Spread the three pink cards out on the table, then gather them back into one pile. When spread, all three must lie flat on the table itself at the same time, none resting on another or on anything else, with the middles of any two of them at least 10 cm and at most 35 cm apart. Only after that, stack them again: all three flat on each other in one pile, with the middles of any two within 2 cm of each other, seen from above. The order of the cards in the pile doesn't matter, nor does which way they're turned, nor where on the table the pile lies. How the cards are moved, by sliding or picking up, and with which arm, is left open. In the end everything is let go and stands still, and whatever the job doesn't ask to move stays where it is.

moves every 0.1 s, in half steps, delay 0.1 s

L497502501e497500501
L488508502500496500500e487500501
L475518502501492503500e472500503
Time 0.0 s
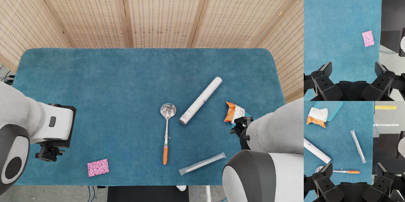C568 R560640267501600501500501400085e556557148 L434639275499600503497503400085e431557154

L462532503500486504500e453500508
L455550504502482505500e431500514
L454568506502480505500e415500520
L456588505502478505500e405502529
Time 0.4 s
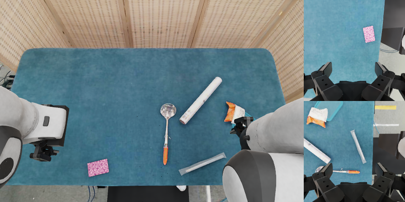C568 R560640267501600501500501400085e556557148 L426642275496600503504503400085e424557155

L462604503500478504500e396504538
L471618501501478503500e393506546
L486630498501480503500e394510554
L501638492502482501500e395514562
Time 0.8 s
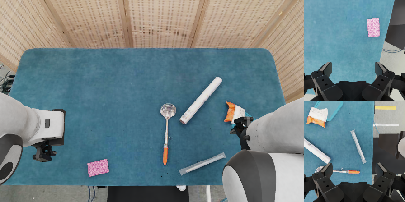C568 R560640267501600501500501400085e556557148 L419657275492600503514504401085e410558161

L518644484503486499500e399516568
L535644474502488496500e407518575
L551642463500490496500e414520578
L561636454499492493500e424520580
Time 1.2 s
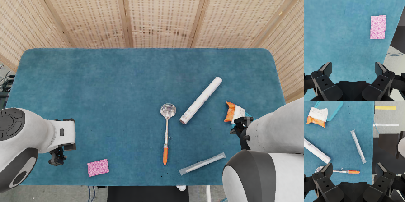C568 R560640267501600501500501400085e556557148 L421678272491600502520504402085e396560170

L569626447499492491500e435520581
L571612441499494491500e447518577
L571598437498494490500e458516573
L565582439498496490500e469514567
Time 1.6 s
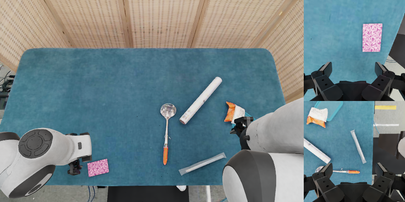C568 R560640267501600501500501400085e556557148 L430695264495600501523502403085e386564180

L559566445498496490500e477510558
L546550454499498493500e487506546
L531534468498498495500e496502535
L519522480e502498525
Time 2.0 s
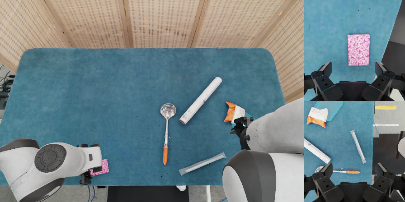C568 R560640267501600501500501400085e556557148 L437703256499600500523500403085e382566186

L510512491
L504508495
L503508497
L503508497
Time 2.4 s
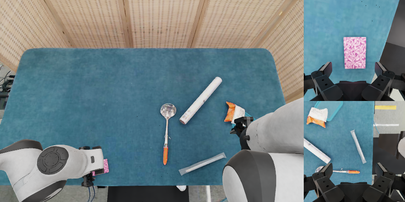C568 R560640267501600501500501400085e556557148 L438704255500600499523499403085e381566187

L503508497
L503506497
L502504496
hold
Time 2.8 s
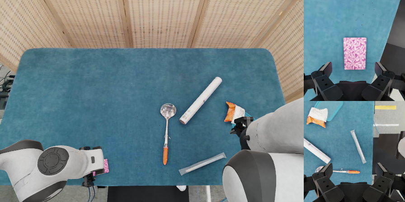C568 R560640267501600501500501400085e556557148 L438705255500600500524500403085e382566188

hold
hold
hold
hold
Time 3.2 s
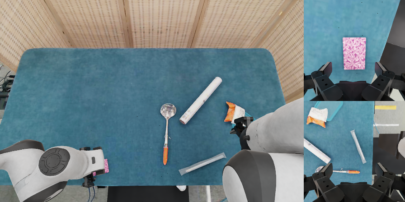C568 R560640267501600501500501400085e556557148 L438705255499600499524500403085e383565191

L507520499501500498491
L513538501501500498491
L513548499500500500494
L508544506
L500534511501500507500
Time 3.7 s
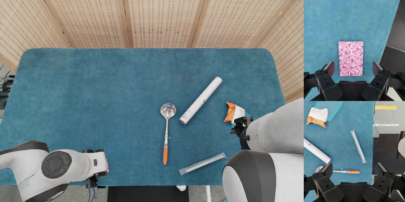C568 R560640267501600501500501400085e556557148 L441711253502600499524499403076e383565197

L496528515
L492524514e493514541
L493522512e486518529
L495518511
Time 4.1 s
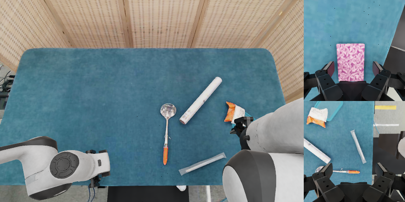C568 R560640267501600501500501400085e556557148 L441715254499600500524500403076e384566206

L500514511
L504512511
L506510511
L507510509
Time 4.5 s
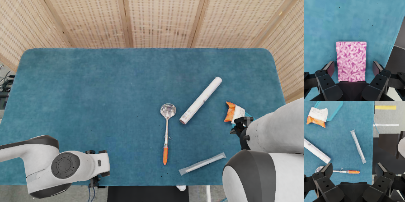C568 R560640267501600501500501400085e556557148 L440717254499600500524501403076e384567208

L507510509
L505510509
L505510509
L505508509
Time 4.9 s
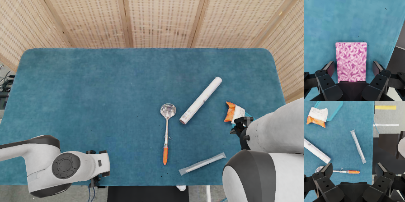C568 R560640267501600501500501400085e556557148 L440718254499600500524501403076e383568209

L505506509
L505506509
L505506509
L505506509
L505506509
L505506509
L505506509
L505496509
L505484509
L505484509
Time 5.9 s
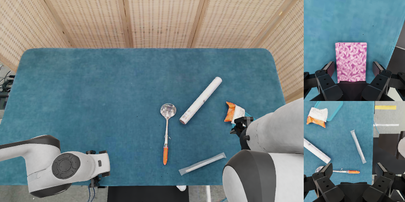C568 R560640267501600501500501400085e556557148 L440718254499600501524501403076e383568209

L503486508
L499492502
L496494498
L496496498
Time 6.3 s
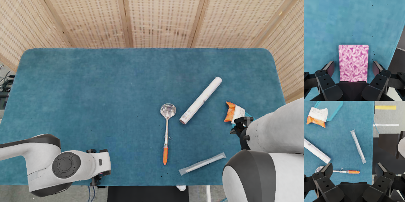C568 R560640267501600501500501400085e556557148 L441716255499600501524502403076e383567209

L496496498
L497496497
L497498497
L497500497
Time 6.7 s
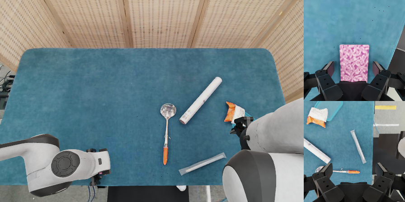C568 R560640267501600501500501400085e556557148 L441716255500600501525501403076e383567208

L497502497
hold
hold
hold
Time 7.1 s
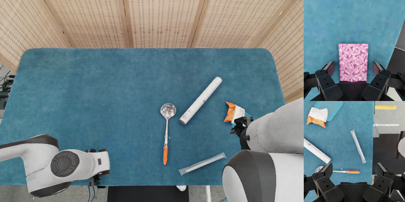C568 R560640267501600501500501400085e556557148 L440716255500600500524500403076e383567207

hold
hold
hold
hold
L504500502501500498468
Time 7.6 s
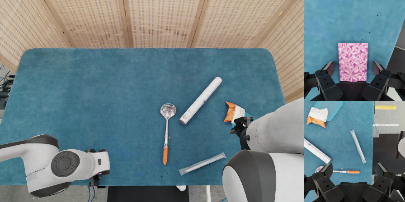C568 R560640267501600501500501400085e556557148 L440716255499600500524500403076e383567207

L504500502501500498468
L504500502501500498472
L504500502501500498481
L504500502501500498490
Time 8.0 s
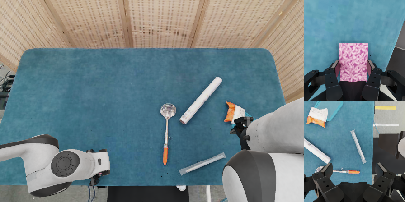C568 R560640267501600501500501400085e556557148 L440716255499600500524500403053e383567207

L502500501499500497491
L500500500498500499491
hold
hold
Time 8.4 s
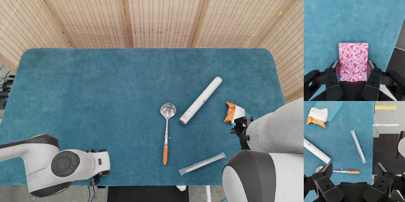C568 R560640267501600501500501400085e556557148 L441716255500600500524500403053e382568207

hold
L497492501
L497482501
L505468513
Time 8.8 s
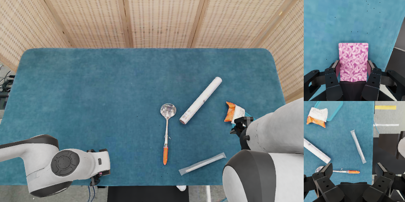C568 R560640267501600501500501400085e556557148 L441715255501600499524499403053e383567207

L510460522
L525464539
L536472553
L531484548
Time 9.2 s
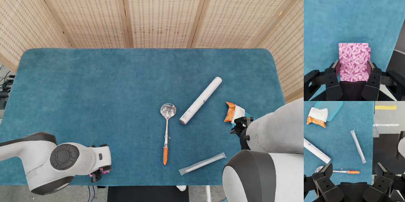C568 R560640267501600501500501400085e556557148 L444710260502600499525499403053e384566206

L539490560
L549494569
L547496568
L550502572e502530577
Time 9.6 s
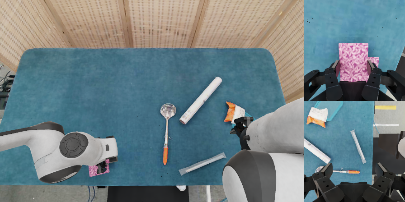C568 R560640267501600501500501400085e556557148 L450709268501600499522499403053e385567213

L547506568e501534574
L543508562
L531506544
L528510536
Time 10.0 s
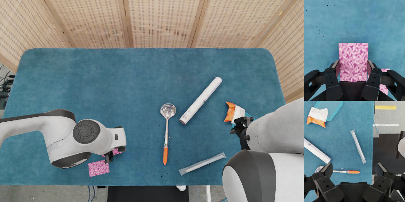C568 R560640267501600501500501400085e556557148 L456709276500600499522499402053e386571222

L521514531
L520514528
L517516522
L512518518
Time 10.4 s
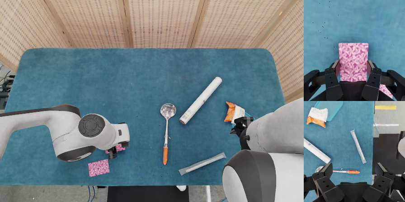C568 R560640267501600501500501400085e556557148 L458711279501600498522498403053e386574227

L507514514504496502490
L505514513506496502490
L505514513506496502490
L505514513506496502490
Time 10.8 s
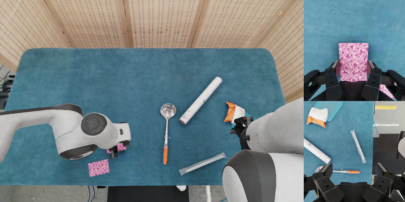C568 R560640267501600501500501400085e556557148 L458713279501600497523497403053e386575229

L507512514506498501490
L507510514506498501490
L506508516506498501490
L508506517506496501490
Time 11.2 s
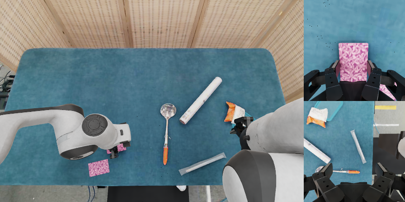C568 R560640267501600501500501400085e556557148 L458715279500600497523497403053e385576231

L508504517506496501490
L508502517508496501490
L509502515508498501490
L507500514508498501490
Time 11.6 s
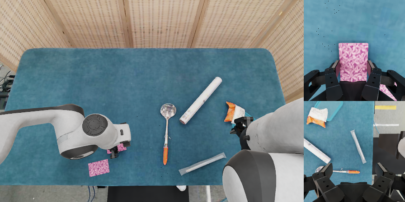C568 R560640267501600501500501400085e556557148 L458716279500600497523497403053e385577231

L507500514506498501490
L507498514
L507498514
L507498514
